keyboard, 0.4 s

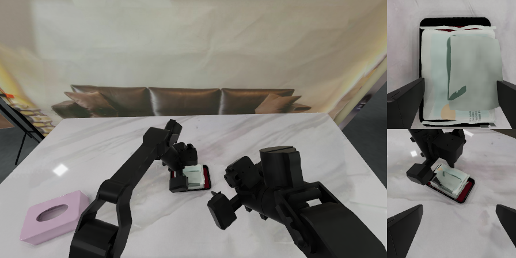R 87 411 202, -42 70 58, 81 0 58, 85. L -34 565 325, 37 93 5, 8 2 -100, 74. Camera 617, -1 70 71, 100 1 0

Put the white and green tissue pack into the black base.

L> w1 z12
